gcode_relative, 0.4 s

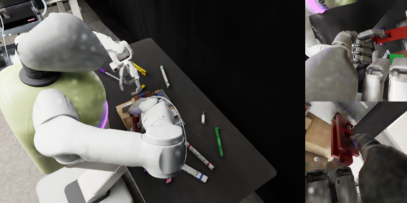R 288 -67 113, -1 5 -100, -3 -100 -5, 22, tips -40 -77 198, -37 -106 197, -20 -74 103, 1 -77 96, 20 -84 87. L 311 65 190, -70 -63 -34, 68 -43 -59, 45, tips -49 66 202, -47 120 202, -20 74 102, 0 76 96, 18 82 86. Camera 68 -598 1023, 30 52 -80, 86 -50 0

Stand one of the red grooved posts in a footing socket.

T1 G91 G1 X-1.2 Y-0.3 Z-5.9 A-0.1 B0.1 C0.0 S0.0
T2 G91 G1 X0.0 Y0.0 Z0.0 A0.0 B0.0 C0.0 S47.9
